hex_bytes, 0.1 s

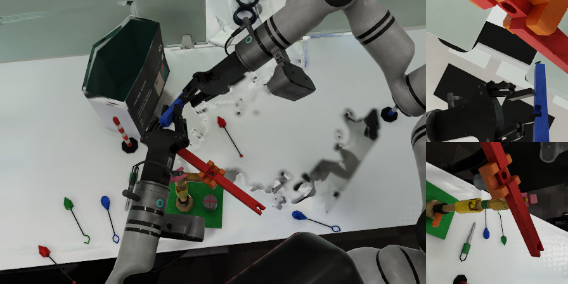R -41 670 346, -72 65 -25, -61 -76 -24, 26. L -73 633 298, 18 1 98, -88 45 16, 18. Camera 1017, 0 93 36, 100 0 0

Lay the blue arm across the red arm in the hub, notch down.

8008008008008008008638077FC803800800800FFF
